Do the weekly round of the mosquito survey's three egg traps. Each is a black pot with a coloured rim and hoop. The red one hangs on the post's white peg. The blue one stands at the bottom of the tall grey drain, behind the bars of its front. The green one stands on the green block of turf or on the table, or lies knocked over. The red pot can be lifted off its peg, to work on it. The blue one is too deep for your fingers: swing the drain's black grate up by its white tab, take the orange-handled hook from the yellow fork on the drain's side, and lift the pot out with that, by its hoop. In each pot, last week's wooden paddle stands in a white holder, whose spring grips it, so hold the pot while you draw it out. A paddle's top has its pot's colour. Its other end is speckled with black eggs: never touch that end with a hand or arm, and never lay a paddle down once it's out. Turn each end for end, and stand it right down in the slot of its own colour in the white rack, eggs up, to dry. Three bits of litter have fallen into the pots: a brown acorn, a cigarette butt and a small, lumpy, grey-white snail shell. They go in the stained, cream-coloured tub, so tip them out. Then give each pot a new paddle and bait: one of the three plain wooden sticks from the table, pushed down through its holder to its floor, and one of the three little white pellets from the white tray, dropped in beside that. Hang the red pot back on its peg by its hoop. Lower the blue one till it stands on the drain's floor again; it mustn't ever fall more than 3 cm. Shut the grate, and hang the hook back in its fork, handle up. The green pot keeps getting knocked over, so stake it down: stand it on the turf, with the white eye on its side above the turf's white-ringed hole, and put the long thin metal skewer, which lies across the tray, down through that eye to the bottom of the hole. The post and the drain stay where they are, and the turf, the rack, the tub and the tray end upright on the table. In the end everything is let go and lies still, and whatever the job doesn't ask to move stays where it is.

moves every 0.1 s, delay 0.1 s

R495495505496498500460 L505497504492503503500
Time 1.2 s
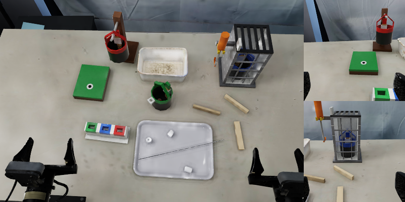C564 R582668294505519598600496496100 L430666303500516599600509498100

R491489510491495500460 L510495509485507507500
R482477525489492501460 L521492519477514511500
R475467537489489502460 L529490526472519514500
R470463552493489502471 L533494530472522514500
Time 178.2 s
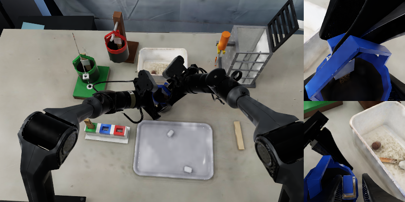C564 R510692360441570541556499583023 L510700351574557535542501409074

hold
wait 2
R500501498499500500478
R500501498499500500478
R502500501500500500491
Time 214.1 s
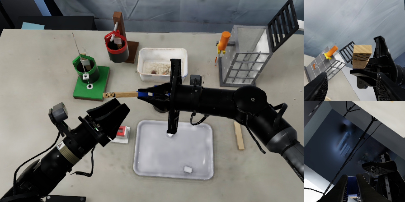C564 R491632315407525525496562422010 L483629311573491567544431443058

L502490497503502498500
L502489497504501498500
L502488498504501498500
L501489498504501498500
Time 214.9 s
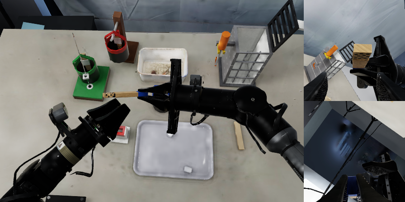C564 R491632315407525525496562422010 L483629311573491567544431443058

L502490498503502498500
L502490498503502498500
L502490497503502499500
L503490497504502499500
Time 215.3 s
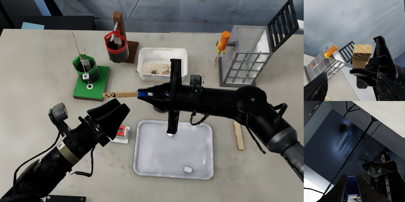C564 R491632315407525525496562422010 L483629311574491567544430443058

L502489498504501499500
L502489498504501498500
L501489498504501498500
L502489498504501498500
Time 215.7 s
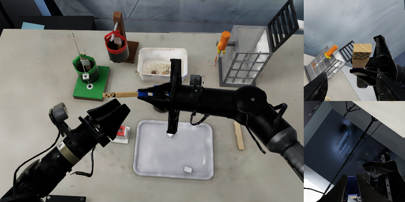C564 R491632315407525525496562422010 L483629311573491567544431443058

L502490498503501499500
L502490498503502499500
L502490498503502499500
L502490497504502498500
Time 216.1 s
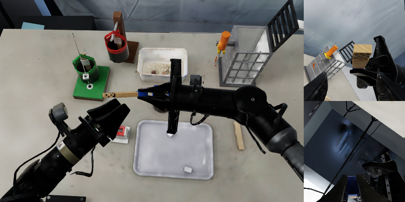C564 R491632315407525525496562422010 L483629311574492567544430443058

L503489497504501498500
L502488498504501498500
L502489498504501499500
L502490498503501499500
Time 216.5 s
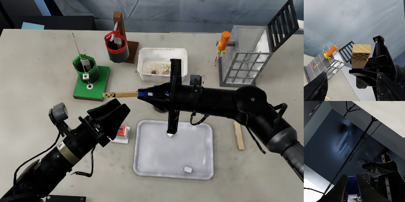C564 R491632315407525525496562422010 L483629311573491567543431443058

L501491498503501499500
L506490502504501499500
L510488506504501499500
L513487509504501499500
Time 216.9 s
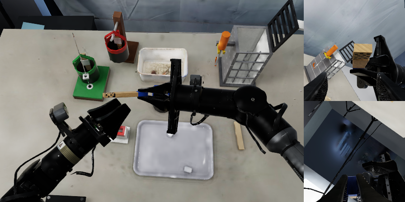C564 R491632315407525525496562422010 L484629312573492567544431443058

L513485510504501498500
L512485509504501498500
L512485508504501498500
L509485504505502497500
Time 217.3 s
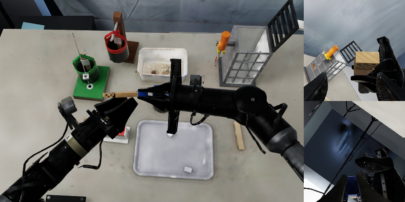C564 R491632315407525525496562422010 L488629316573492568545431444058

L506486501505502497500
L503486499505501497500
L502487499505501498500
L502486498505501498500
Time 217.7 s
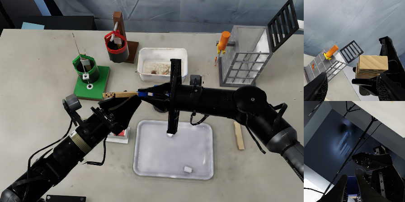C564 R491632315407525525496562422010 L489629317573493567545430444058

L502487498504501498500
L502487498504501498500
L502487498504501498500
L502487498504501498500
L502487498504501498500
L502489499504501498500
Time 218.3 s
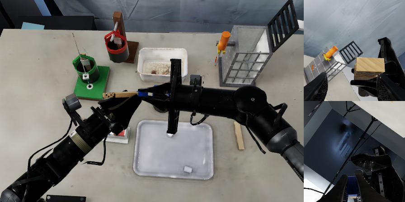C564 R491632315407525525496562422010 L489628317574492567544431443058

L501492499503501498500
L501495499
L501498500
L500498500
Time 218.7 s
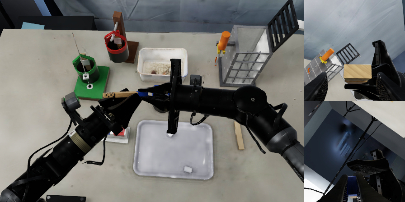C564 R491632315407525525496562422010 L489626316574489566543432441058

hold
hold
L501498500501500500460
L501498500501500500460
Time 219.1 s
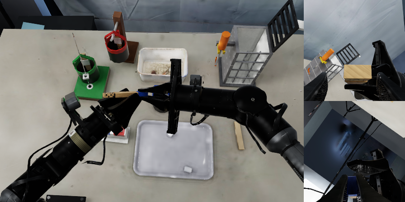C564 R491632315407525525496562422010 L489626317574489567543432441044

L501499500501501500460
L500500500500500500475
L500500500500500500484
L500500500500500500484
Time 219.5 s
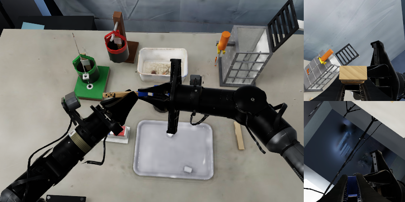C564 R491632316407525525495562422009 L490626316574489566543432441017

R500500500500500500516 L500500500500500500484
R500500500500500500516
R500500500500500500511
hold
hold
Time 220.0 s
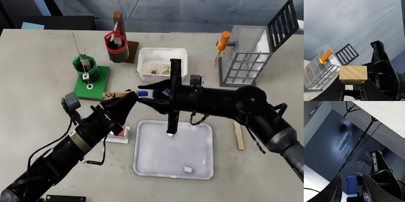C564 R491632316407525525495562422024 L490626316574489566543432441017

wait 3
R514498498
R528495495
R541504498496504497500 L497517505496497508490
R546514500492507494500 L493533511493494516490
R554532507486512490500 L484554515488490527490
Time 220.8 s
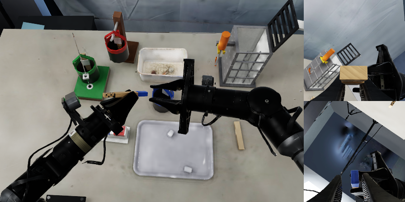C564 R502633316409528529492559420024 L489629318573495568547432444017

R560543513482516488500 L477568517485487534490
R564549516480518487500 L466574515483485538490
R565551516480519486500 L460575512482485539490
R565552516479519486500 L454571506481486539490
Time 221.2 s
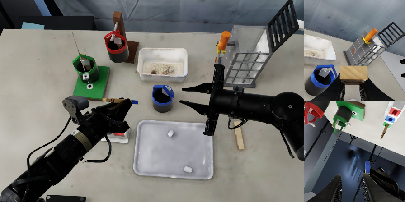C564 R522648321421547539481542411024 L480652323557533576578449463017

R565551516479519486500 L451567502481488540490
R566553516478519486505 L454557499482490536490
R566556516477520486500 L458548497483492532490
R567556516477520487500 L469538497486495525490
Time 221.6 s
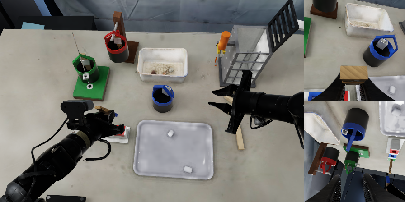C564 R541662326437565542467528410027 L467670324531562572595477479017

R567555517478520486500 L477531498489497520490
R568552520479521486500 L486530500491498515490
R569550521480521485500 L491531502493499512490
R564546520481520486500 L494530501495499507490
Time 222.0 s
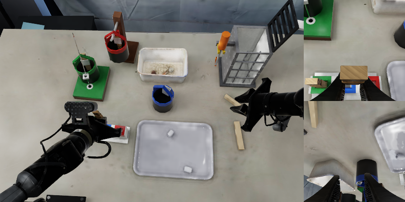C564 R565683331458584533448507415028 L460682324513576564599497484017

R559541518483518487500 L496530500497499504490
R545535515488514490500 L498524498
R533531512491511493500 L499519498
R518526510495506496500 L499511498
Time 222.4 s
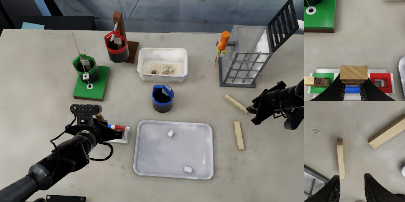C564 R579696335472593523435499424028 L459690324510577563599500485017

R508523509498503497500 L499507498
R504514506 L498505498
R502506504 L498505498
R501502501 L498505497
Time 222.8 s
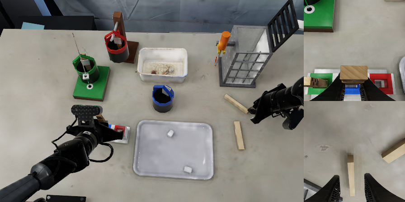C564 R582701337474594522433499426028 L460690324510577563599499485017

R501502499 L497505497
R501502499 L497505497
R501502499 L497505497
R501502499 L498504497
R501502499 L498504498
L497504498
L497504498
L497504498
L497504498
L497504498
L498504498
L498504498
L498504498
L498503498
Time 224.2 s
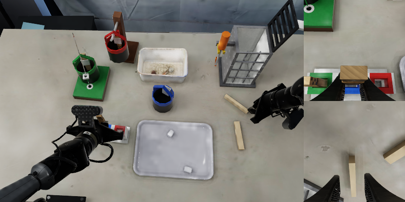C564 R582702338475594522433500426028 L460691324510577563599500485017

L498503498
L498503498
L498503498
L498503498
L498503498
L499502499
hold
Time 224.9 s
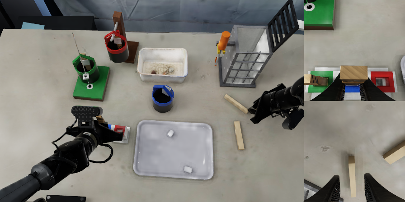C564 R582702337475594522433500426028 L459691323510578562599500485017

hold
hold
hold
hold
R498509502 L499502500
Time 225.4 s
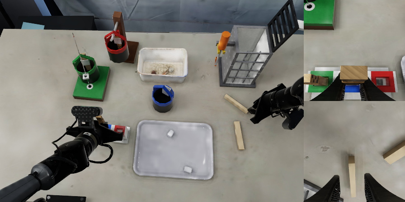C564 R582702337475594522433500426028 L459691323510578562599500485017

R496517504 L499504500
R495521505 L500506500
R495520506 L500507500
R494516506 L501507500
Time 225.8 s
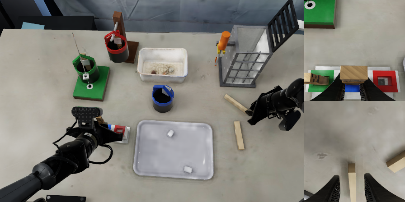C564 R581708338476595521433499426028 L459693323509578562599501485017

R494513506 L501507500
R495512505 L501506500
R495511505 L500506499
R496507503 L500504500
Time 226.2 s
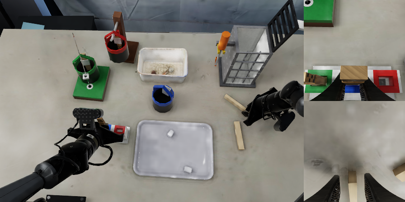C564 R580713340476595521433500426028 L459695323509577563599500485017

R497503502 L500502500
R498500502
R499499502
R499499501501500501472
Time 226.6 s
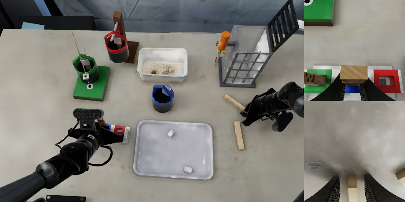C564 R579714340476595521433500426028 L459695324509577563599500485017

R499499501501500501472
R499499501500500501486
R499500501500501500492
R499499501500501501492
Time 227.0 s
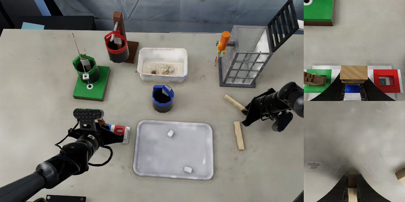C564 R579714340476595522433500426009 L459696323509577562599500485017

R499499501500500501492
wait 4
R499499502
R500499502
hold
hold
hold
R499499502
hold
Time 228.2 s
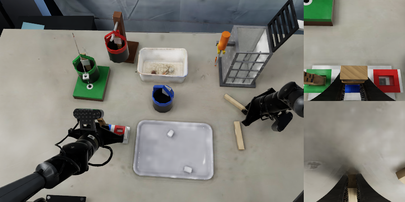C564 R579714340475594522433500426009 L459696323509578562599500485017

hold
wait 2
R500488500501500499492 L500504500
R501476499501499498492 L499507500
R509474498504496492492 L499509500
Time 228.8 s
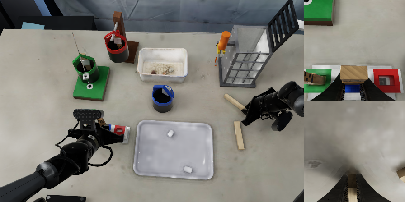C564 R579712340475594522433500426009 L459696323509578562599500485017

R516476498507492487492 L500509500
R523483498511487481492 L500508500
R527488497513484476492 L500506500
R526489500514482475492 L500504500
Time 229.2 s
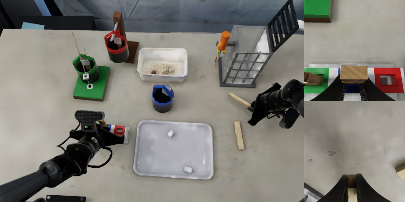C564 R585707339488596527443516419009 L460699323510578562599500484017

R523487503514481477492 L500502500
R518485505513482479492
R514484506513482481492
R509483507513482482492
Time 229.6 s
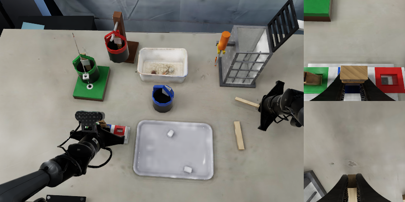C564 R592704339504593537466536413009 L460699323510578562599499485017

R507482508513481483492
R503480510513480482492
R500478511514479482492
R494475514516475481492
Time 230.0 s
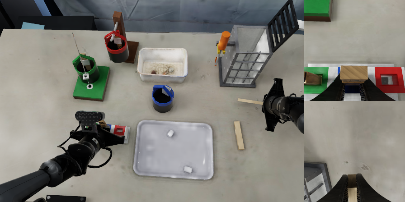C564 R594701341510587547488549413009 L460700323510578562599500484017

R489472516517472480492
R479468519519467478492
R471465521520463477492
R461463522521461477492
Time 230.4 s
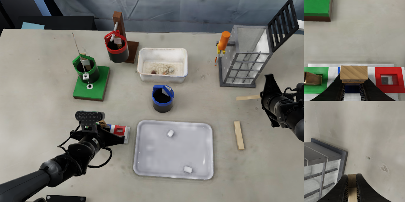C564 R590693348510574566531561427009 L460700323510578562599500484017

R454462523522460477492
R445462521522459478492
R439463519522458479492
R433463517522458480492
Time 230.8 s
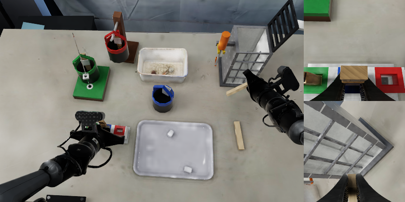C564 R576684356493559580572559462009 L460700323510578562599500484017

R428463516522458481492
R424467511522458482492
R422470506522458482492
R420474500523458483492
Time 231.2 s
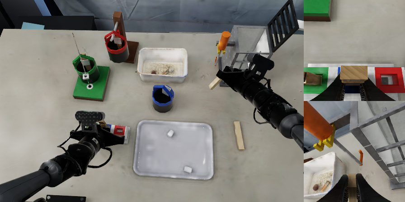C564 R554674363467546582589544511009 L460700323510578562599500484017

R419475495523458483492
R420479488523458484492
R422482484523459486492
R432487480520464488492
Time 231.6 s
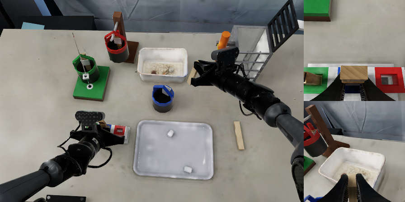C564 R528668364439538570579519558009 L460700323510578562599500484017

R442489479518468490492
R458499482513476493492
R470507485510482496492
R483515491506490498492
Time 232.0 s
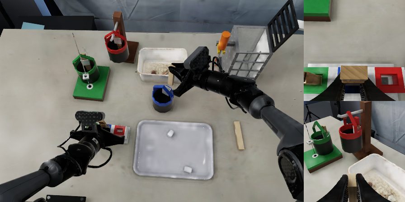C564 R512668360424535555559502580009 L460700323510578562599500484017

R491517494504494500492
R495509496502497501492
R497503496
R497498495
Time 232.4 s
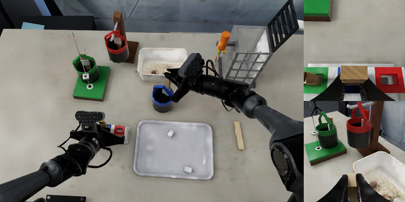C564 R510673360423535553556498583009 L460700323510578562599500484017

R497496495
R497496495
R497497495
R497497495
R497497495
R498497495
R497497495
R498497496
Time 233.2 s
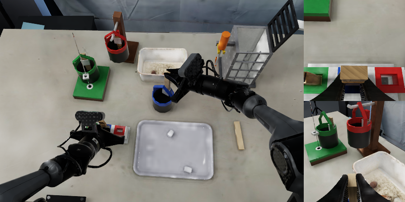C564 R510673359423535553556499583009 L460700323510578562599500484017

R498497497
R498497497
R498497497
R498497497
R499497497
R499497497
R499498498
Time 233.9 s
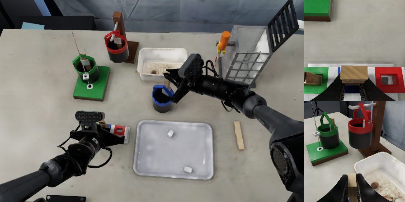C564 R509673359422535552555499583009 L460700323510578562599500484017

R499498498
R499498498
R500498498
R500498499
R500498499
R500497499
R499497499
R499497498
R499497499
R500497499 L500500500499500500514
R500497499 L500500500499500500514
R500497499 L500500500500500500511
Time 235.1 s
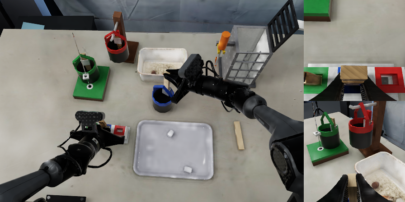C564 R509673359422535552555499583009 L459700323510578562599500484029

R500497499
R500497499
R499498499
R499498499
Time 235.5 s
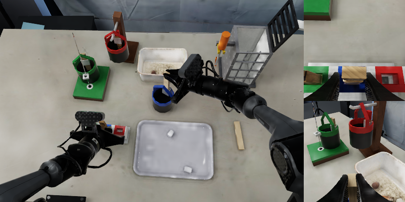C564 R509673359422534552555499583009 L459700323510578562599500485030

R500498499
hold
L500495497
R500498499 L500491493
L499488491
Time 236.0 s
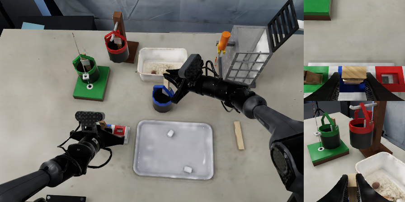C564 R509673359422534552555499583009 L459699323510578562599500484030

L499486490
L501485489
L502484488
L511485486498502500514
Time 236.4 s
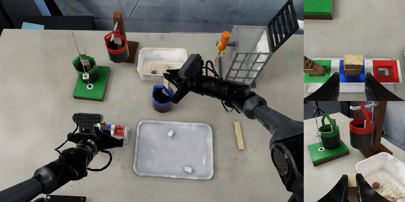C564 R509673359422534552555499583009 L459695319509578562599500485030

L520486484497503500514
L539489480494505500507
L553492477492506500500
L566495474489508501500
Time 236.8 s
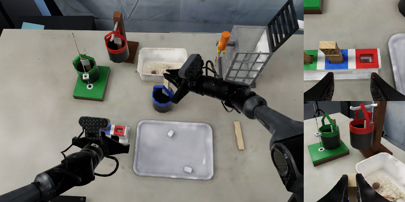C564 R509673359422534552555499583009 L469692313511581557598500480043

L572498470487509502500
L573499469487509503500
L572500468487509503500
L573500468486509503500
